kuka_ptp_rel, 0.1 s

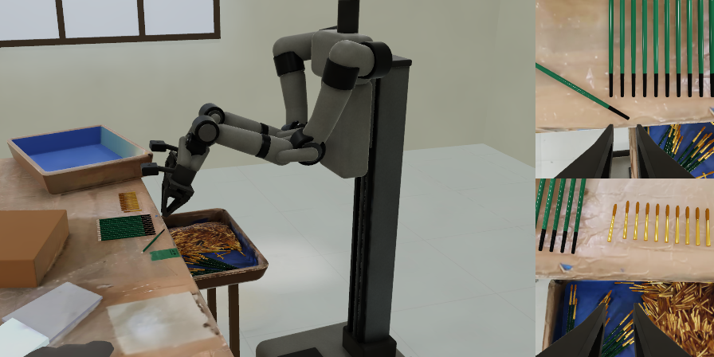R joints 14 -18 -14 -120 -24 80 2, 549 -94 61, 57 -3 -82, -4 -100 1, 22. L joints -4 -14 -8 -101 -11 83 1, 595 78 57, 47 -5 -88, -11 -99 0, 19. Torso joints 679. Base. Camera 927 1621 716, -35 -87 -34, -93 37 0

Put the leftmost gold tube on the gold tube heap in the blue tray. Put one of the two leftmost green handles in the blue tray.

R: GRIP(21.1)
L: GRIP(18.8)
SET_base({forward 4.9, left 0.5, turn_left 0.00})
